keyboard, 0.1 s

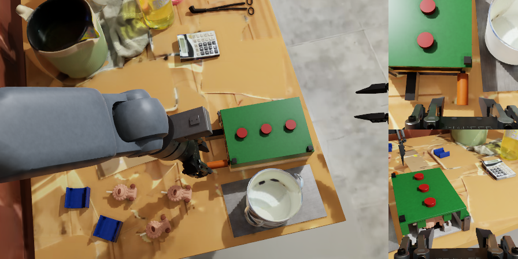R 302 738 325, -83 53 17, 20 0 98, 55. L -25 788 222, 33 94 6, 16 0 -99, 46. Camera 868, -7 93 35, 100 7 0

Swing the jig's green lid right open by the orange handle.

R> x1 L> d3 f10 w1
